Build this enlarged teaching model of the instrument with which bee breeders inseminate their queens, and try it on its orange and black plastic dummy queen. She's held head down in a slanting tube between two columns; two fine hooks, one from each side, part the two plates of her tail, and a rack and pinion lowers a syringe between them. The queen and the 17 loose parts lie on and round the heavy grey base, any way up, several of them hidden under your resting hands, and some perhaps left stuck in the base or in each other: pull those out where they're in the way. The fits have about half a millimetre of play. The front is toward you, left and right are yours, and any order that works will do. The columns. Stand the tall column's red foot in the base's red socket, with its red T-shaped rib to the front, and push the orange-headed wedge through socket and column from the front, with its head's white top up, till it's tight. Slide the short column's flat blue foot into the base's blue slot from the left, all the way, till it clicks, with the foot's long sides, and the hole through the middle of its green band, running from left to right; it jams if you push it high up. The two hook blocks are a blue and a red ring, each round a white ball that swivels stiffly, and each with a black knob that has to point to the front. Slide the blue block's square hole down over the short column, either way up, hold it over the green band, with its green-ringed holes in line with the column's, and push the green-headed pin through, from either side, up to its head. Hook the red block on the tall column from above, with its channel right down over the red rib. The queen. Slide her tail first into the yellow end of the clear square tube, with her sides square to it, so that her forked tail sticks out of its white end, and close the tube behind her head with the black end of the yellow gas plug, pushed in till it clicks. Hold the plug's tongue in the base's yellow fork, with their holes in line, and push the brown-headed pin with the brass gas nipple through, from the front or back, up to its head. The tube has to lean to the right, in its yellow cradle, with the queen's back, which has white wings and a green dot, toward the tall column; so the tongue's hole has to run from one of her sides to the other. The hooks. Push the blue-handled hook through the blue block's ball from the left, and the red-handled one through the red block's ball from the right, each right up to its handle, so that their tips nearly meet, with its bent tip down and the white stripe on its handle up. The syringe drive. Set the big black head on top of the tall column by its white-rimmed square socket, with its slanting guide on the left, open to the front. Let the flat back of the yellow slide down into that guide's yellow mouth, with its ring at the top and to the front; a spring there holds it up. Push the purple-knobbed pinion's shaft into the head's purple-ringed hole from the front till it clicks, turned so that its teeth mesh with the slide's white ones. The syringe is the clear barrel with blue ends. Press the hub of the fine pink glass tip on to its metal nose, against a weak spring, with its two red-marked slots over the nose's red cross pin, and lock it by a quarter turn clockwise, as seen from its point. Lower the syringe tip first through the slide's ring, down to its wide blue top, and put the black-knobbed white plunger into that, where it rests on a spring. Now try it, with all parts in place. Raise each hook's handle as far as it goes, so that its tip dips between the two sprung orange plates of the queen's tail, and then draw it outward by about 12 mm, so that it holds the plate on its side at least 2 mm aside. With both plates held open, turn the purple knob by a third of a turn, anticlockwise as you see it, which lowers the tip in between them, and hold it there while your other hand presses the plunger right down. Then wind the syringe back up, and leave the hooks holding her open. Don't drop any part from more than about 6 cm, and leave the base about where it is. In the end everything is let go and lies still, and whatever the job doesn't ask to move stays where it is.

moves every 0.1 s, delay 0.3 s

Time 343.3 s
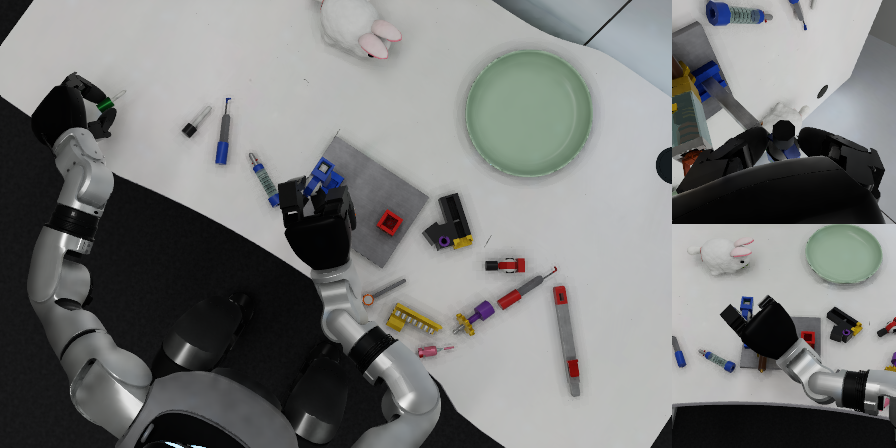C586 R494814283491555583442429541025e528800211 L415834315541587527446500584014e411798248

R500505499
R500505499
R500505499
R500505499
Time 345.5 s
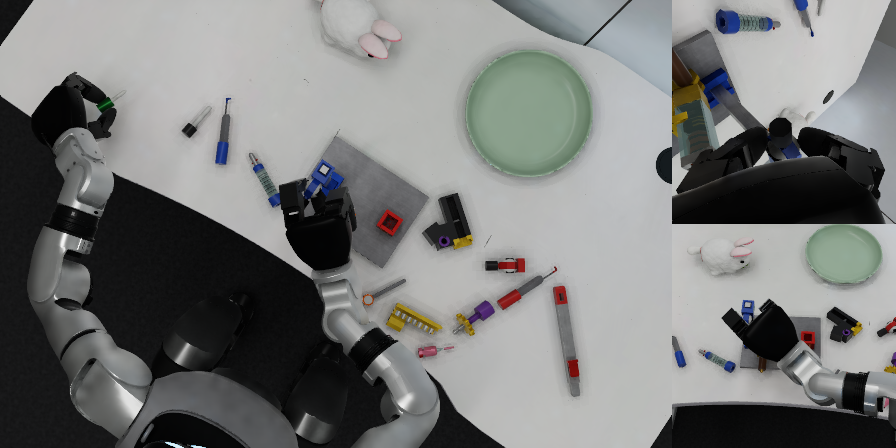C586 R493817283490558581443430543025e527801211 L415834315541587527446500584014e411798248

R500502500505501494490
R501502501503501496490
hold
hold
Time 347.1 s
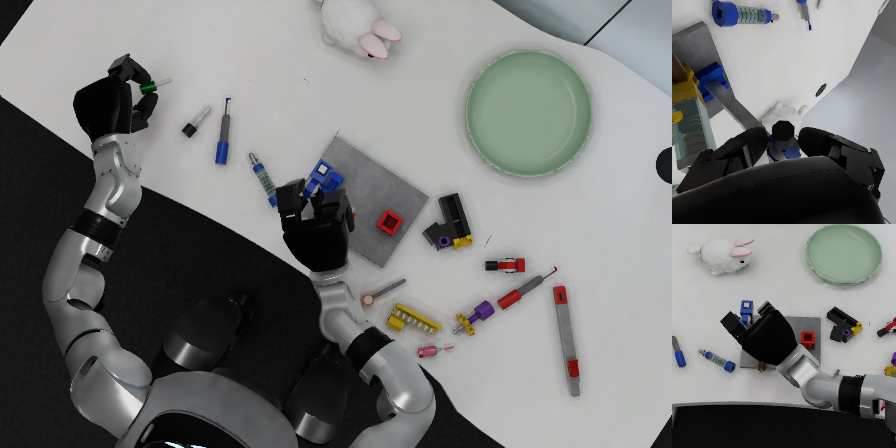C586 R493818283493552585439430538025e526802211 L437830322543578546483457589013e415803247

L570484471524530498490
L566482465522529495490
L562483461520528494490
L552484462517524493490
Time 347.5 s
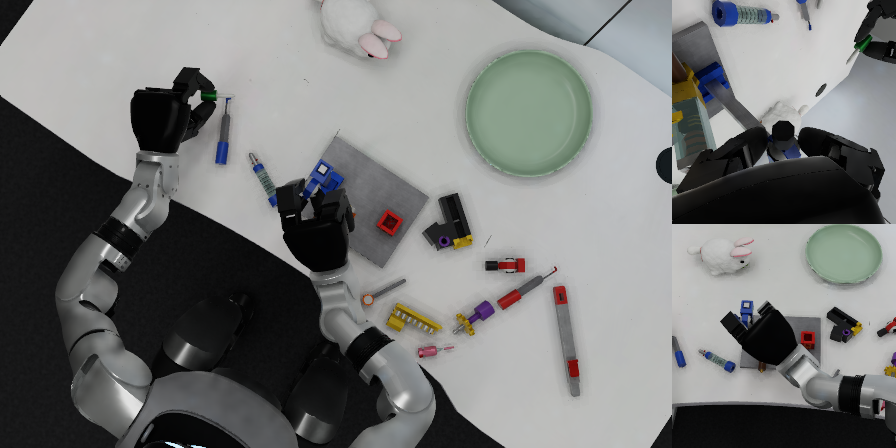C586 R493818283493552585439430538025e526802211 L461825316559563550512432572013e419807246

L543486465514520494490
L532488471510516494490
L526489475508513495490
L516493484504508496490
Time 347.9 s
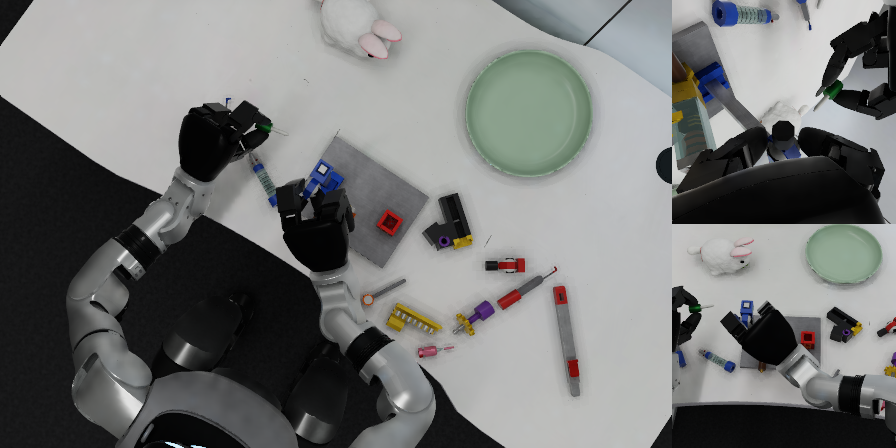C586 R493818283493552585439430538025e526802211 L479820303576549542525418551013e422809245

L509495492502504497490
L504496497
L503497498
L503498498
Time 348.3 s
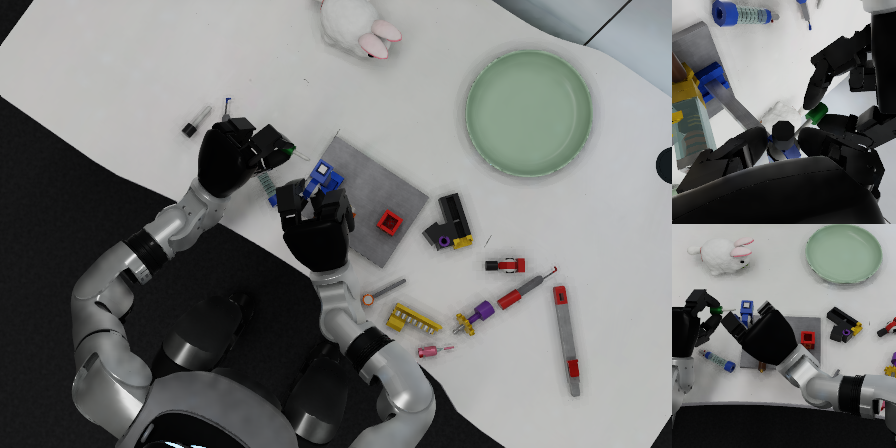C586 R493818283493552585439430538025e526802211 L485818298582544537527414543013e423810245

L503498498
L502498499
L502498499
hold
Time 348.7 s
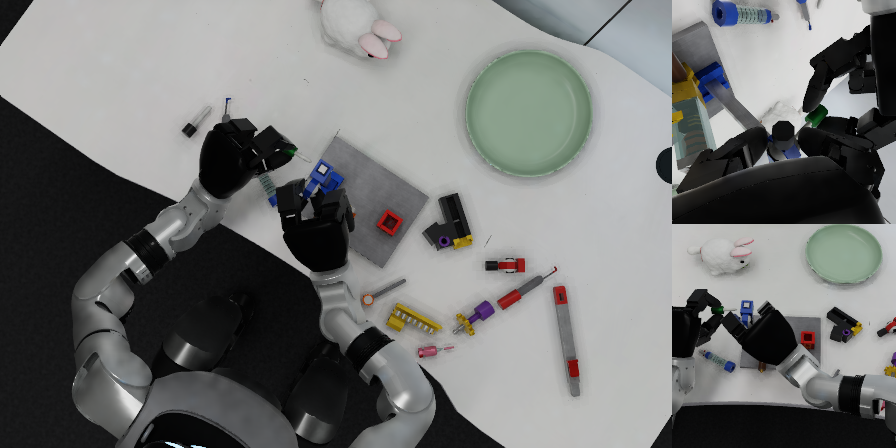C586 R493818283493552585439430538025e526802211 L485818297582543536527413542013e423810245

hold
hold
hold
L502500499
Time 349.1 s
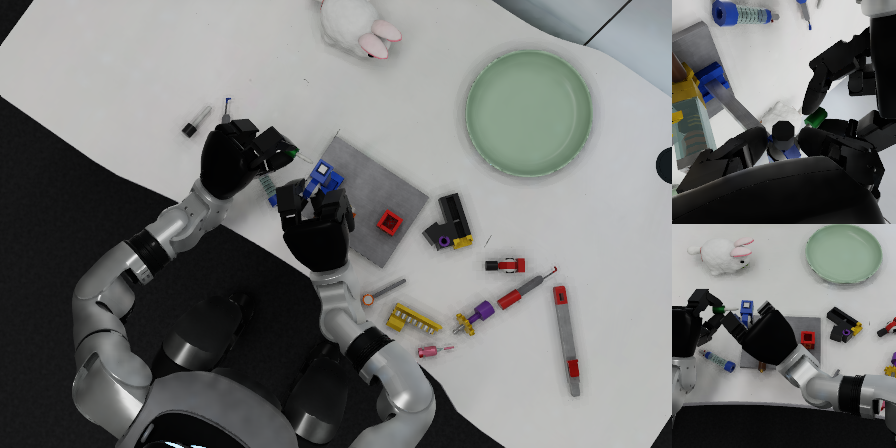C586 R493818283493552585439430538025e526802211 L486818297583543536527413542013e423810245

L503500497501501500490
L504500497
L504500497
L505500497
L504501497
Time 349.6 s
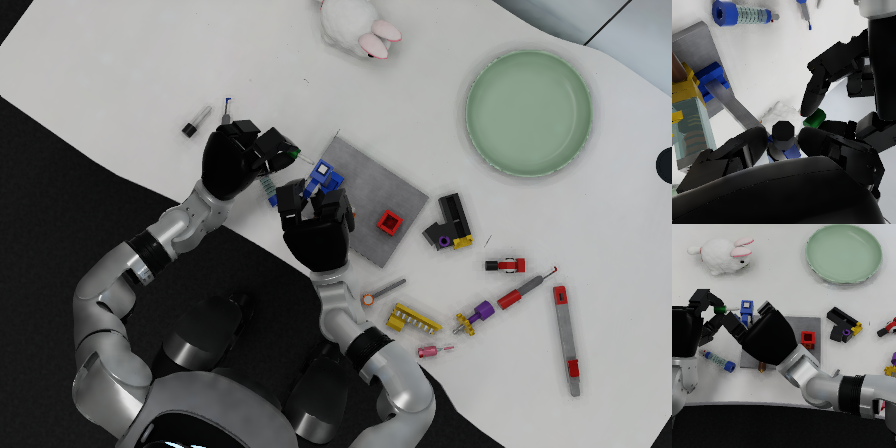C586 R493818283493552585439430538025e526802211 L486817296583542536526413542013e424810245

L503501497
L503500497
L503500497
L503500497
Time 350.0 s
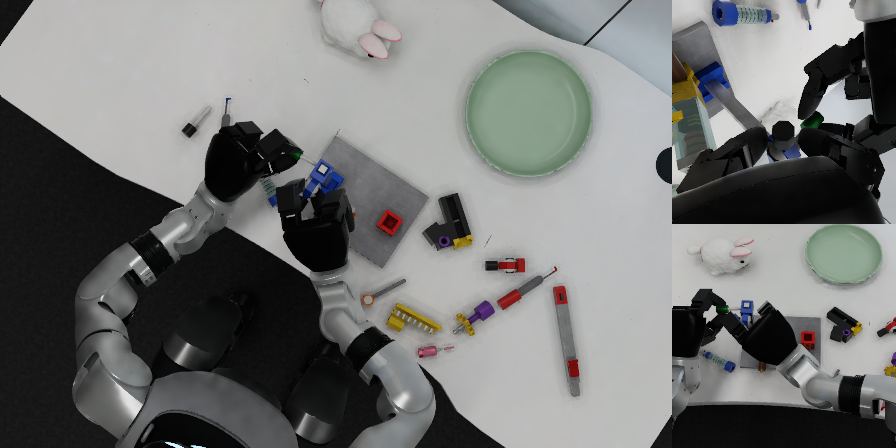C586 R493818283493552585439430538025e526802211 L487817296583542537526413542013e424810245

L503500497
L503501497
L503501497
L502501497
L502501497
L502500497
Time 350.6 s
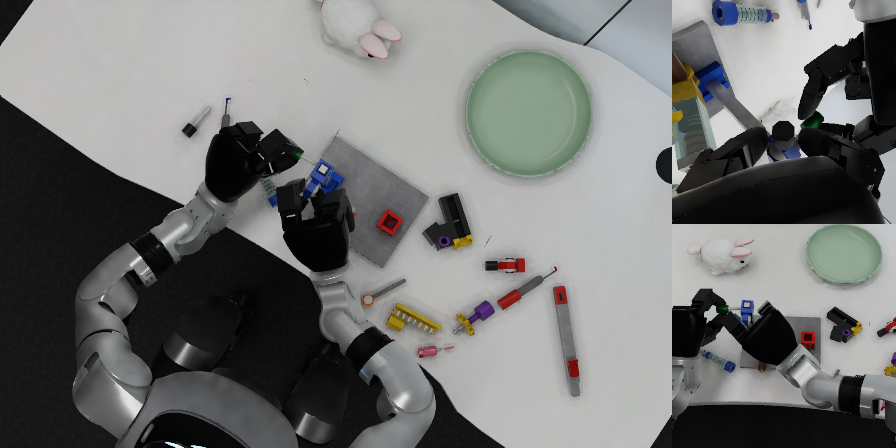C586 R493818283493552585439430538025e526802211 L487817296583542537526413541013e424810245

L502501498
L502501498
L501500498
L501501498
L501500498
hold
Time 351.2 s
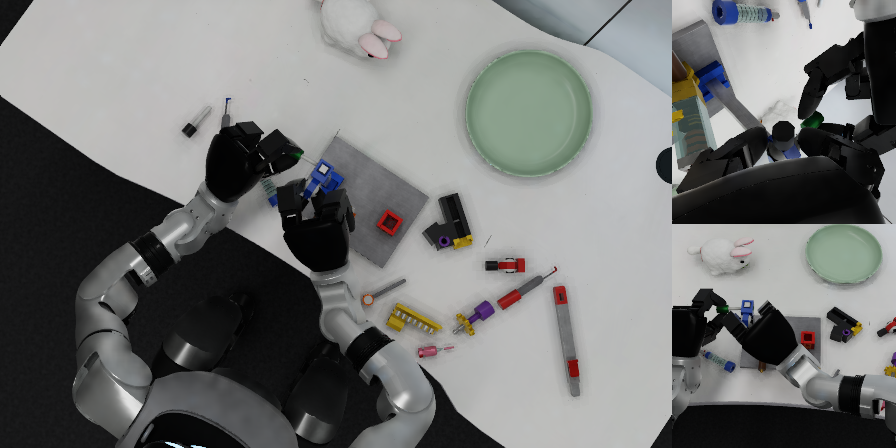C586 R493818283493552585439430538025e526802211 L487817296583542537526413541013e424810245

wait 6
L502500498
L504500497
L505500496
L505500496
L504499497
L504499497
L503499497
L503499497
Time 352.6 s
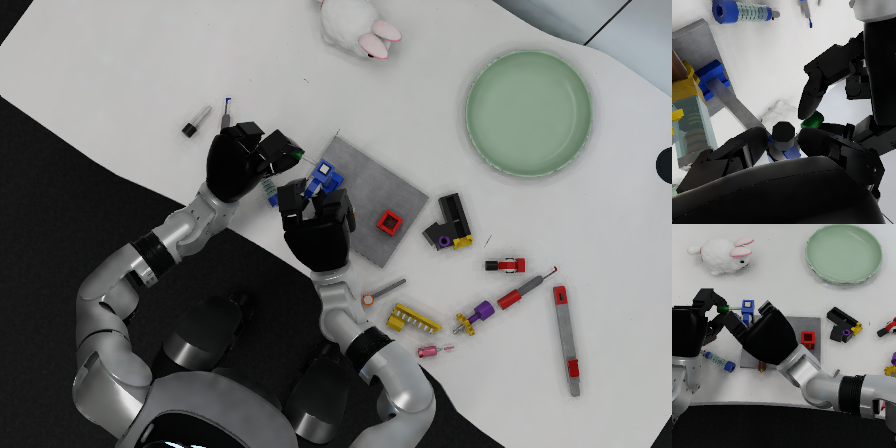C586 R494817283494552585440430538025e526802211 L488817296582542538526413541013e424810245

L504499497
L503499497
L503499497
L504499497
L503499497
L503499497
L504499497
L503499497
L503499497
R499500499 L504499498
R499499499 L503499498
L503499498
L503499498
L503499498
L503499498
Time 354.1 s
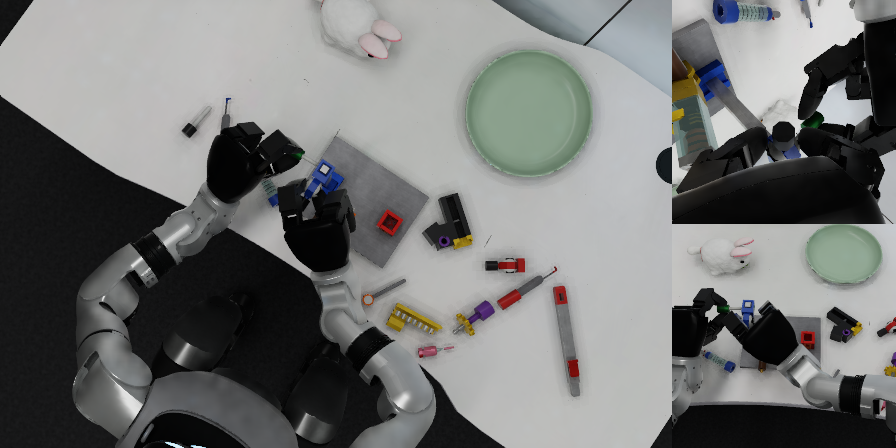C586 R494817283494552585439430538025e526802211 L488817296582543538526413541013e424811244

L503499498
L503499498
L503499499
L503499499
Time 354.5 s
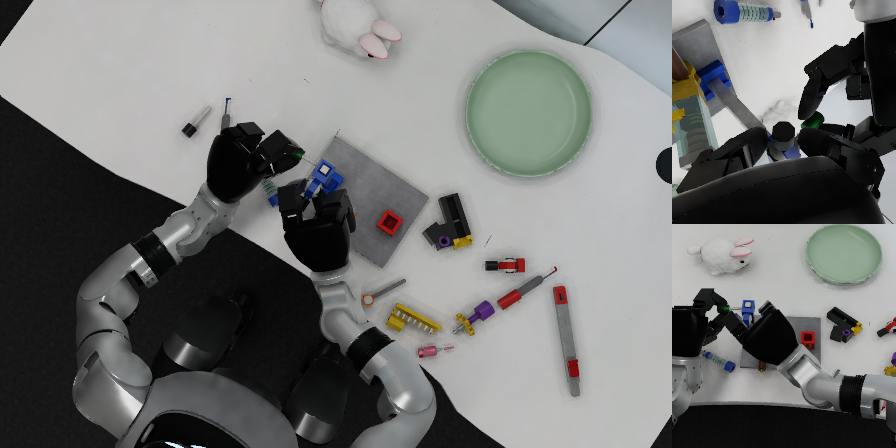C586 R494818283494552585439430539025e527802211 L488817296582543538526413541013e424811244

L503499499
L503498499
L503498499
L503498499
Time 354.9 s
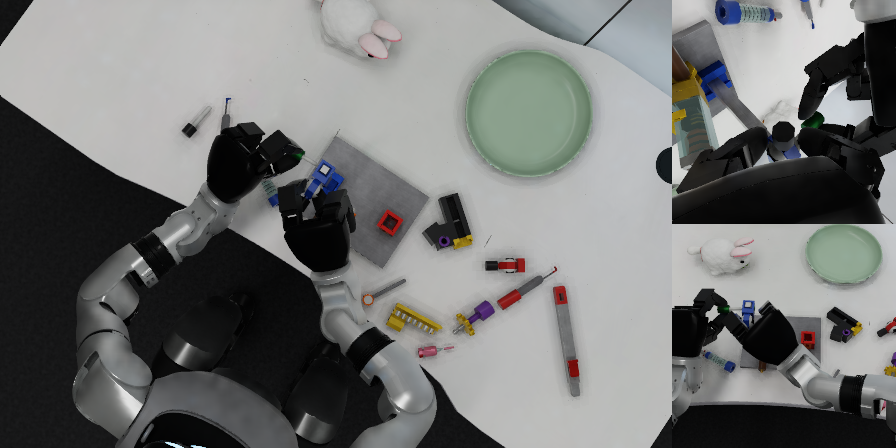C586 R494818283494553585439431539025e527802211 L488818296582543538526413541013e424811244

L503498499
L500498500
R499500501 L498497502
R499501501 L497498502
R500502501 L499498501
R500503500
R500503500
R500502500
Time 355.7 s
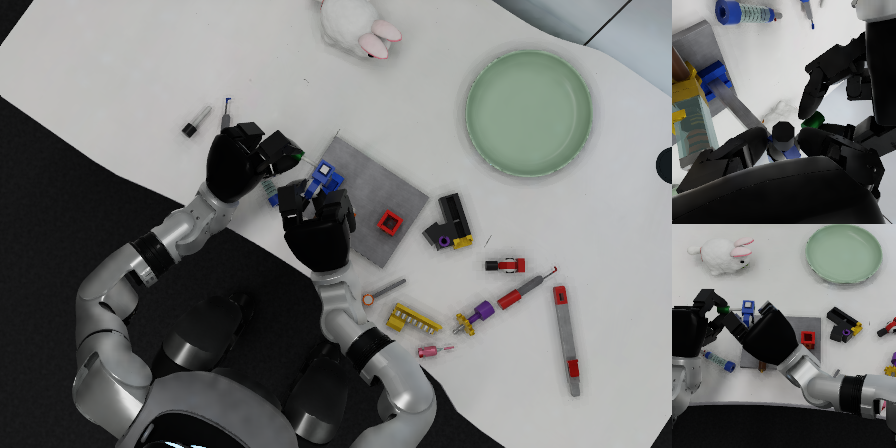C586 R494818283494552585439430538025e527802211 L488818296583543536527413541013e424810245

R500502500
R500502500
R500502500
R500502500
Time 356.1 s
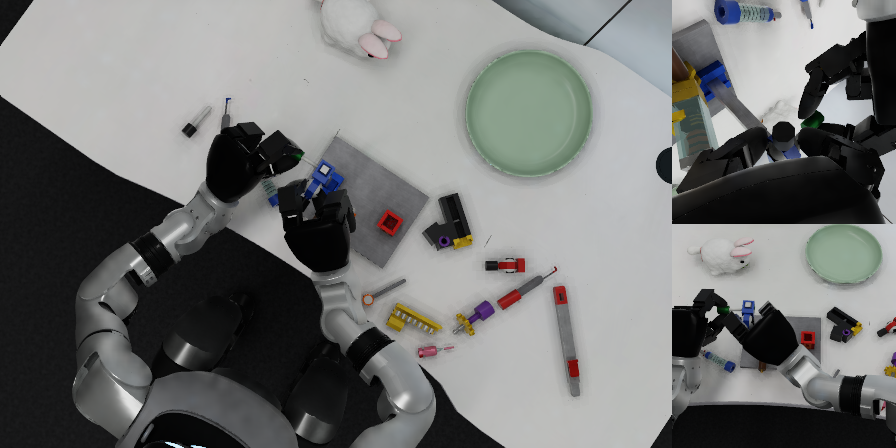C586 R494818283494552585439430538025e526802211 L488818296583543536527413541013e424810245

R500502500
R500502500
R500502500
R500502500
R500502500
R500502500
R500502500
hold
R500502500
L498498502
L497496502
R500502500 L497497502
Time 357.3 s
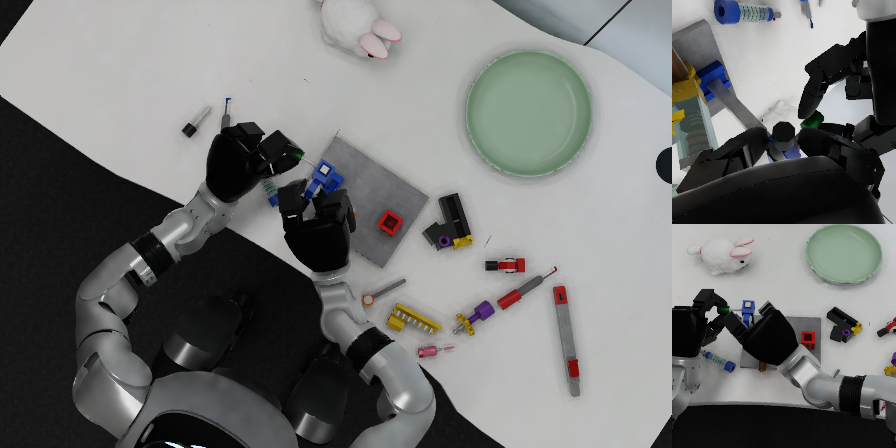C586 R494818283494552585439430538025e526802211 L488818296583543536527413542013e424810245

R500502500 L498497502
R500502500 L498497502
L498498502
R500502500 L498498502
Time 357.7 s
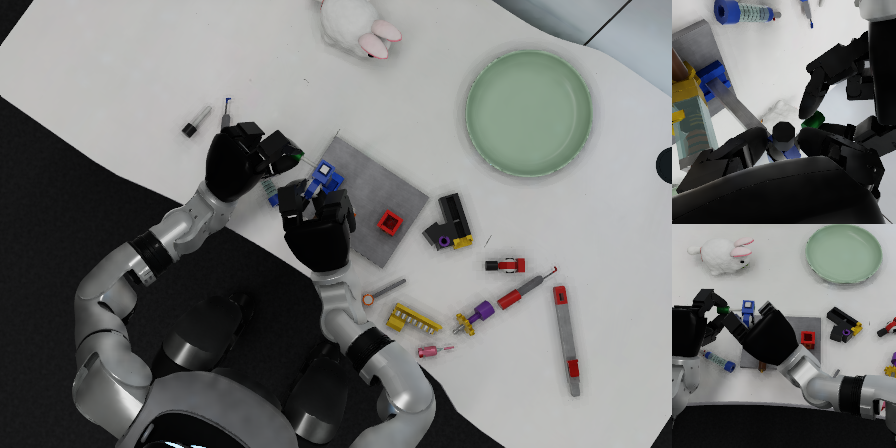C586 R494818283494552585439430538025e526802211 L488818296583543535528413541013e424810245

R500502500 L498498503
R500502500 L498498502
R500502500 L498498502
R501502500 L497501503
L497502503
L497502503
L497502503
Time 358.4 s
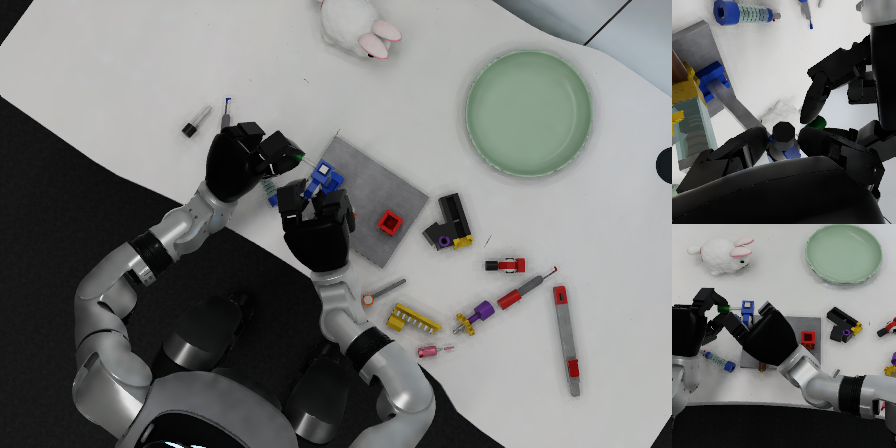C586 R493818283493552585439430537025e526802211 L488816295584542535527413540013e424810245

L497502503
L499502502
L501502500
L502501499
L503500498
L505500496
L505500496
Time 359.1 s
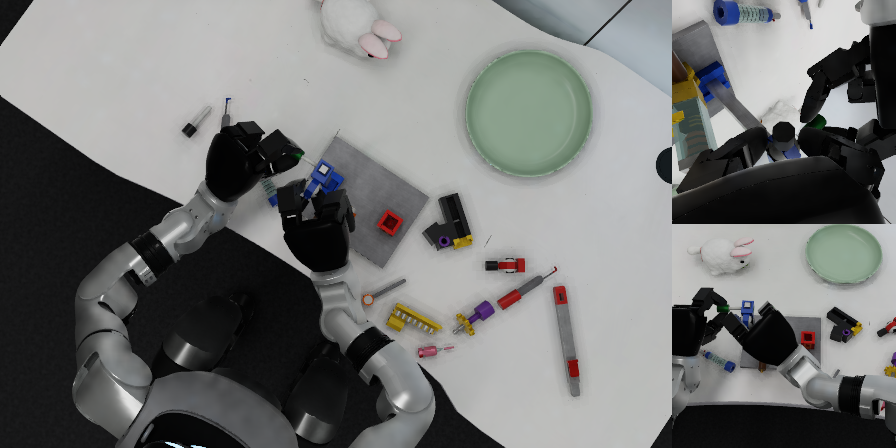C586 R493818283493552585439430537025e526802211 L488817296583542536526413541013e424810245

L504501496
L503501497
L503501497
L503501497
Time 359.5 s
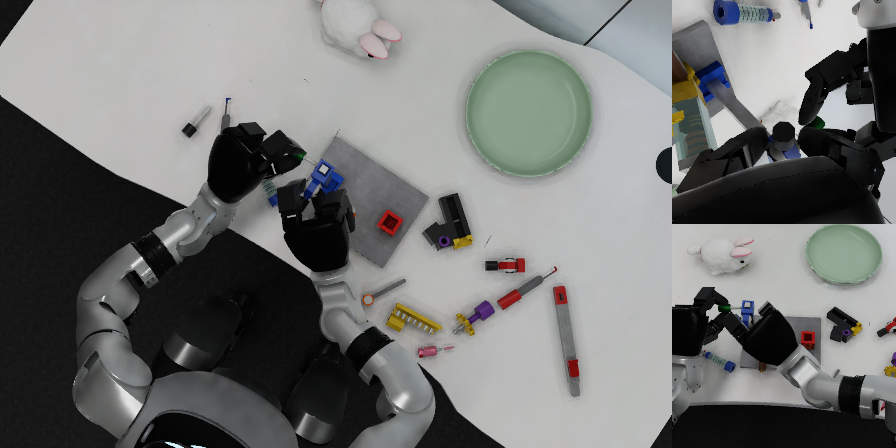C586 R493818283493552585439430538025e526802211 L488817296583542536526413542013e425811244

L503501497
L502501497
L502501498
L502501498
L502501498
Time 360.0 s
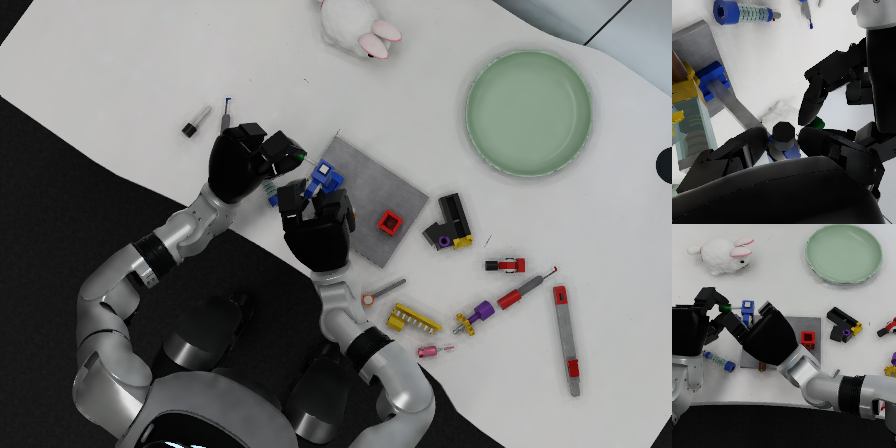C586 R493818283493552585439430538025e526802211 L489816296583542537526413541013e425811244

L502501498
L502501498
L501500498
hold
L501500498
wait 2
L502500498
L503500498
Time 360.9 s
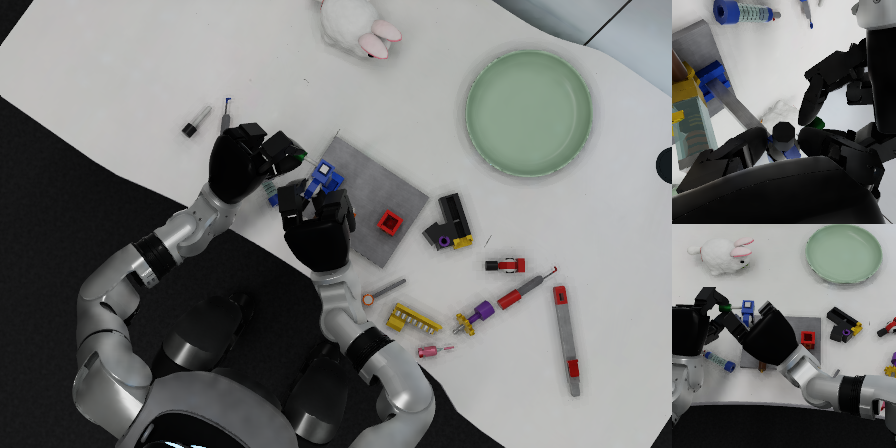C586 R494818283493552585439430538025e526802211 L489816295583542537526413541013e425811244

L504500497
L504500497
L503500498
L503500498
L503500498
L503500498
L503500498
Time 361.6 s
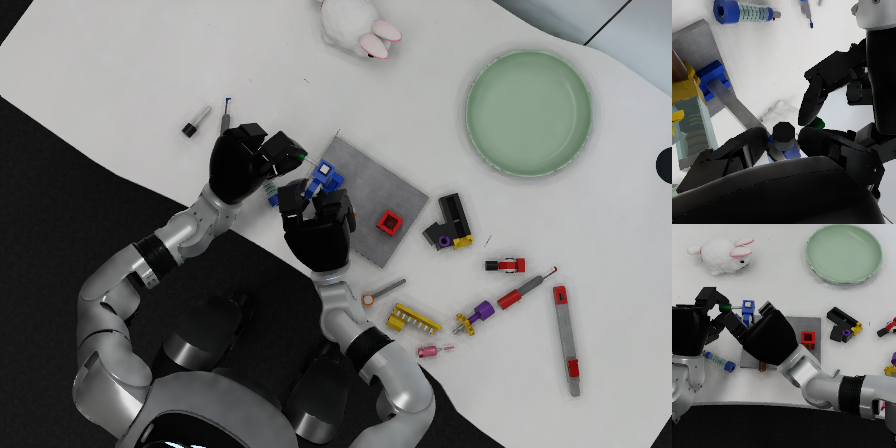C586 R494818283494552585439430538025e526802211 L489816296582542538526413541013e425811244

L503500498
L503500498
L503500498
L503500498
L503500498
L503500498
L503500498
L503500498
R499501500498500501490 L500500499
R499500500496500503490 L498500501
R500500500495500504490 L497499502
R499501500496499503490 L498500501
R500501500498500502490 L499501501
R501498501 L496499504
R501499501 L496500504
R502499501503501499490 L496500504
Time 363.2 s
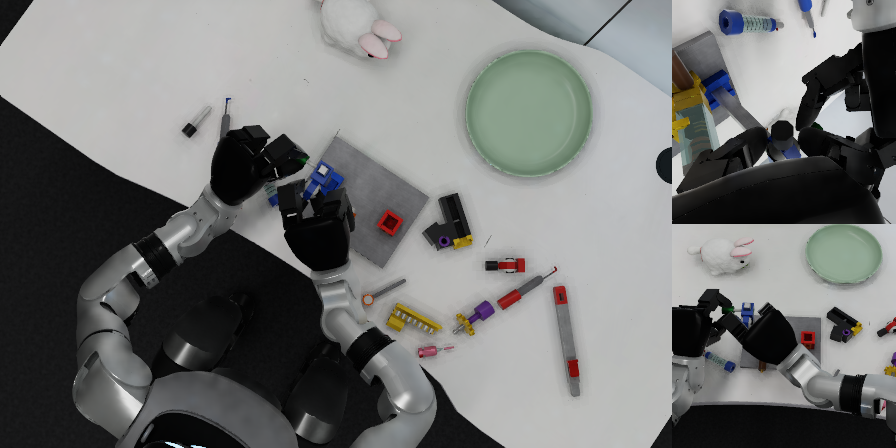C586 R493819283491556582441431541025e527802211 L490817294583544534529413541013e425811244

R502499501504500498490 L496500504
R502499501504500497490 L496500504
R501498501503501498490 L496500505
R501498500 L496500504
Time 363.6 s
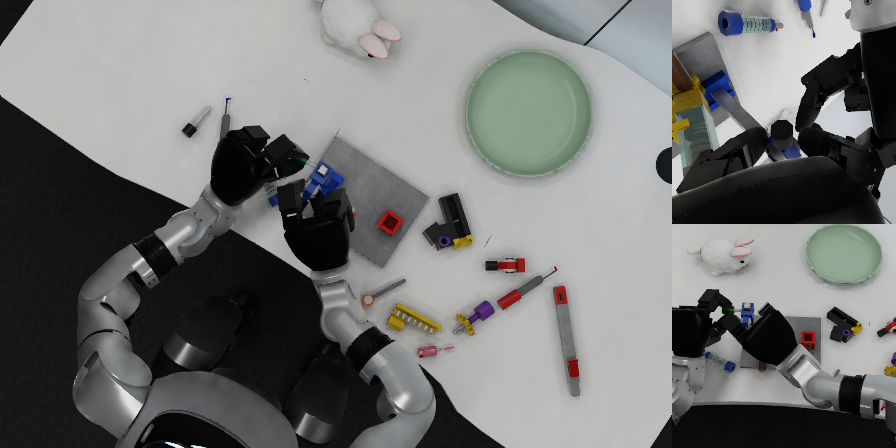C586 R493819283491555583441430540025e526802211 L490818294584543534528413541013e425811244

R501498500 L496500504
R502498500 L496499504
R502499500 L497500504
R501499500 L497500503
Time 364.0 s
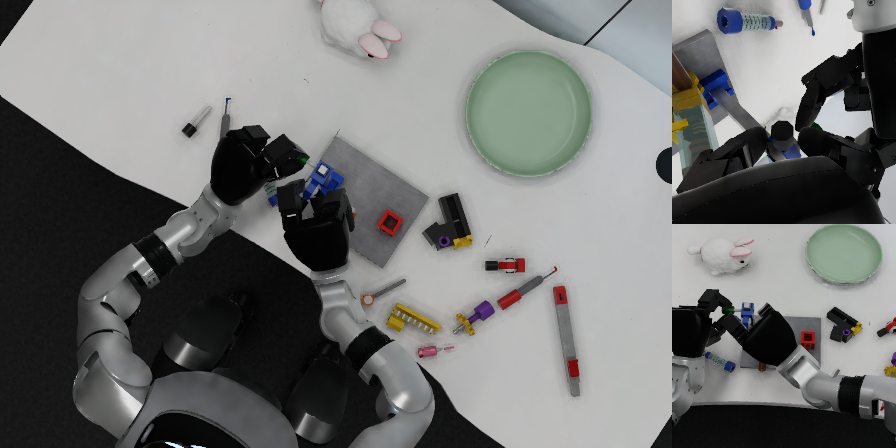C586 R493819283492554584440430539025e526802211 L490818294584543534528413540013e425811244

R501499500 L497499503
R501499501 L497499503
L498500503
hold
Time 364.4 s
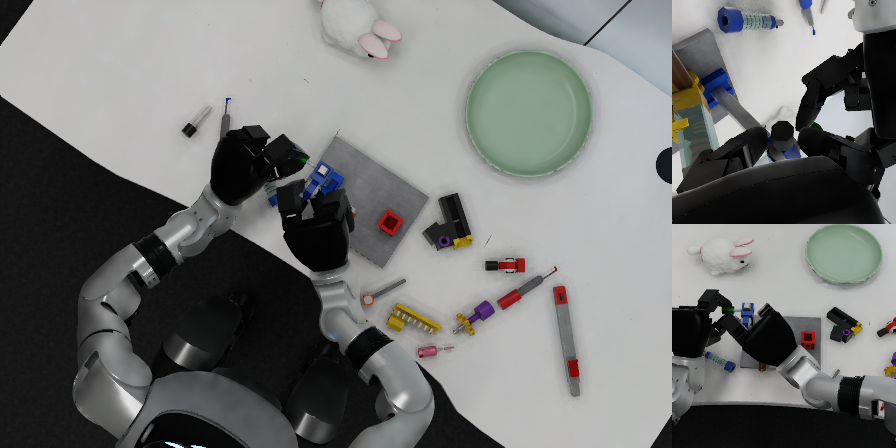C586 R493819283492554584440430539025e526802211 L489818294584542534527413541013e425811244

L501499500
L502499499
L504499498
L505499496
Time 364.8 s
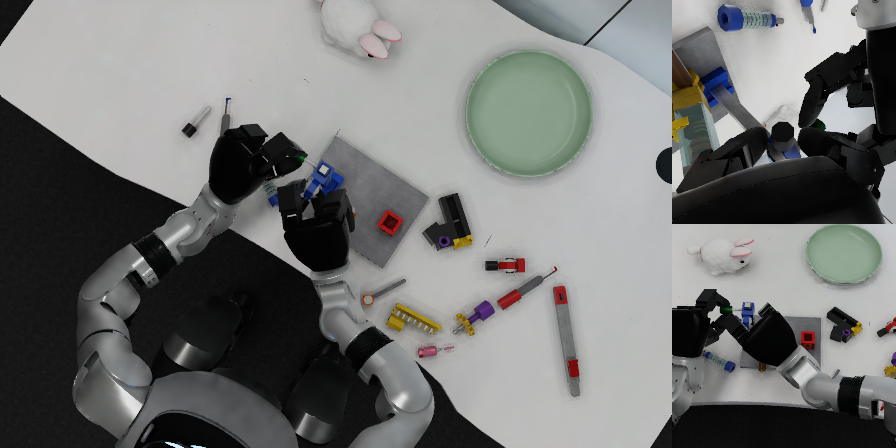C586 R493819283493554584440430539025e526802211 L489818295583543536527413541013e425811244

L506499496
L507499495
L506500495
L506499495
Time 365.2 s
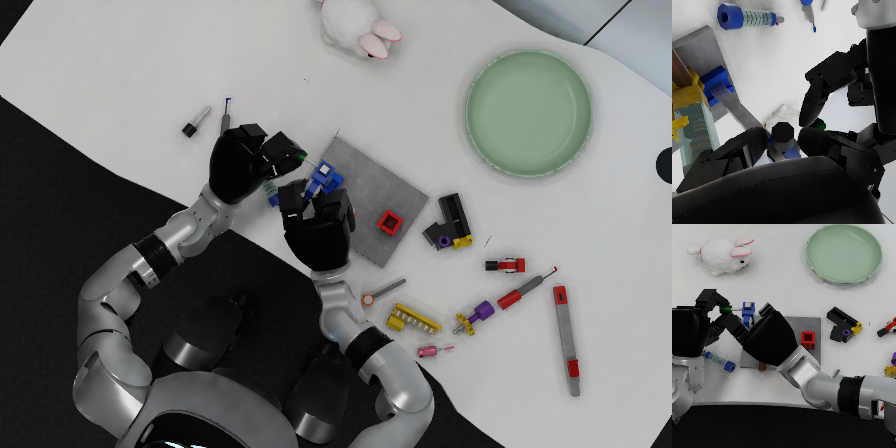C586 R493819283493554584440430539025e526802211 L489818295583543537526413542013e425811244

L506499495
L506499495
L506499495
L505499496
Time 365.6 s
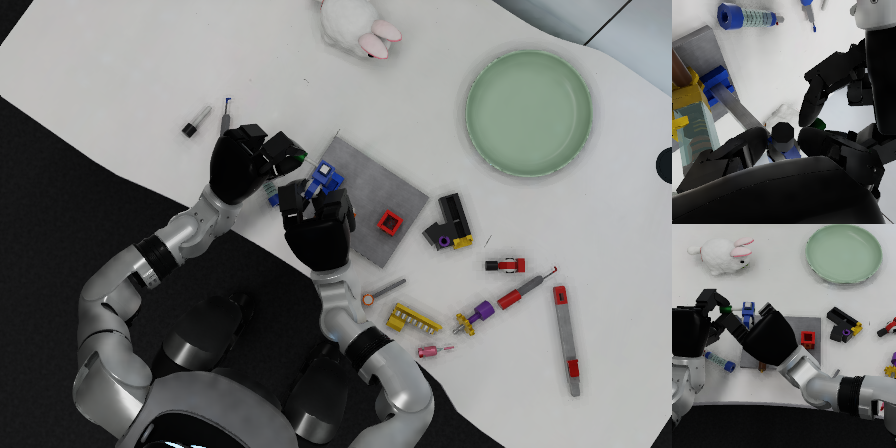C586 R493819283493554584440430539025e526802211 L489818295582543537526413542013e425811244

L502499498
L502500498
L502500498
L502500499
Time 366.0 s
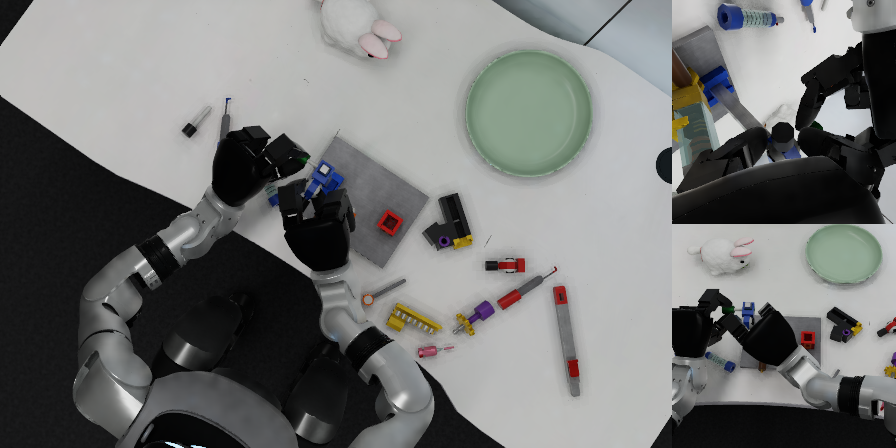C586 R493819283493554584440430539025e526802211 L490818295583542537526413541013e426811244

L502500499
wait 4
L502500498
L504500497
L505500496
L506499496
L506499495
L507498494
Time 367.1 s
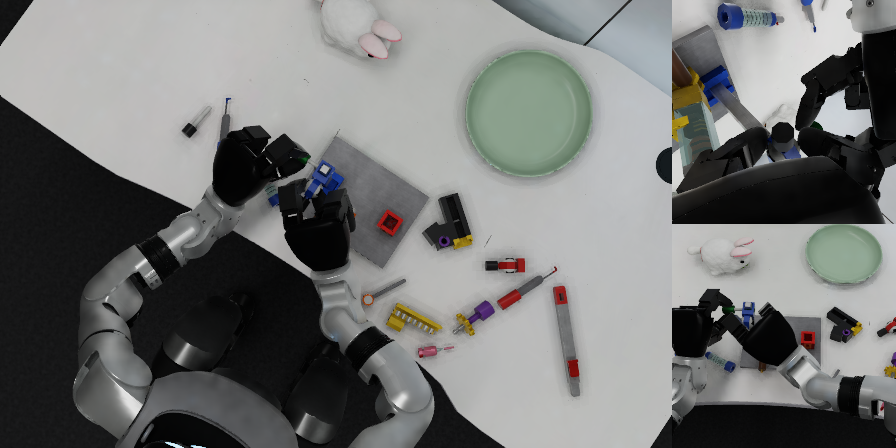C586 R494819283493554584440430539025e526802211 L490818295583542537526413541013e426811244

L507498494
L506498494
L506498494
L506498494
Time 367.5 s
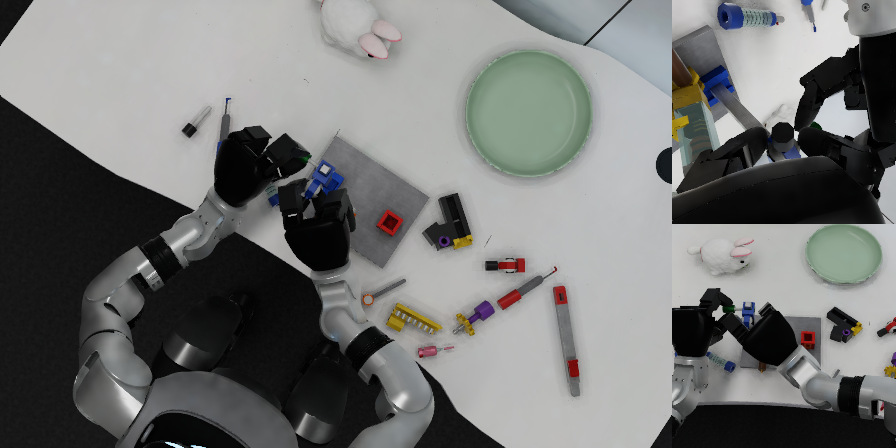C586 R494819283493554584440430540025e526802211 L490818295581543539526413542013e426811244

L506498494
L506498494
L506498494
L506498494
L506498494
L506498494
L506498494
L505498494
L505498494
L503499496500503500490
L501499497500503500490
L500500498500503499490
L498500500500503499490
L498501499
L499501498
